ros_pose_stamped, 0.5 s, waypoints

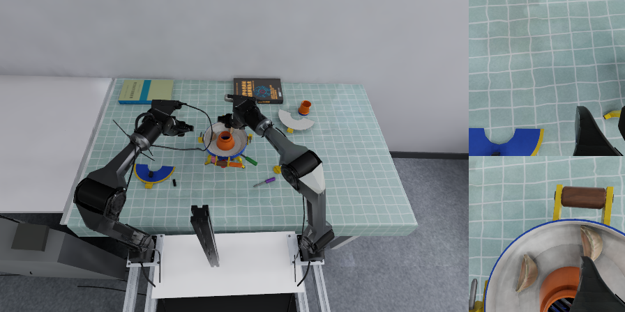R 438 -20 179, 44 16 -89, 2 -99 -17, 30. L 378 189 220, 50 -4 -87, -8 -100 0, 27. Camera -194 -8 968, 52 -2 -85, -1 -100 2
right_pose: {position: {x: 0.4383, y: -0.0197, z: 0.1793}, orientation: {x: -0.971, y: 0.009, z: -0.224, w: 0.085}}
right_gripper: {position: 0.0295}
left_pose: {position: {x: 0.3779, y: 0.1887, z: 0.2196}, orientation: {x: 0.965, y: -0.039, z: 0.258, w: 0.012}}
left_gripper: {position: 0.0272}

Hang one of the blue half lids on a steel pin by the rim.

right_pose: {position: {x: 0.4375, y: -0.0197, z: 0.1808}, orientation: {x: -0.971, y: 0.009, z: -0.224, w: 0.085}}
right_gripper: {position: 0.0292}
left_pose: {position: {x: 0.3778, y: 0.1898, z: 0.2175}, orientation: {x: 0.967, y: -0.030, z: 0.254, w: 0.013}}
left_gripper: {position: 0.0418}
